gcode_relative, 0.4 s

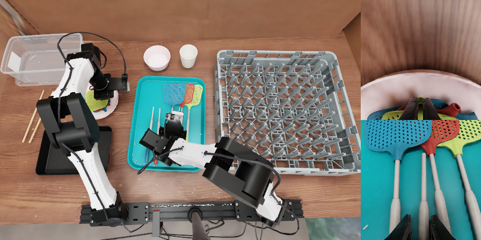R 325 52 19, 74 -15 -65, -20 -98 0, 15. L 457 326 35, 2 0 -100, -99 -13 -2, 7. Camera 70 35 793, 33 0 -94, -2 -100 -1

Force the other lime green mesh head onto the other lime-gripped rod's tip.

T1 G91 G1 X5.7 Y3.8 Z14.1 A0.0 B-0.7 C-0.2 S0.0
T2 G91 G1 X1.3 Y0.1 Z5.6 A0.0 B0.4 C0.0 S0.0
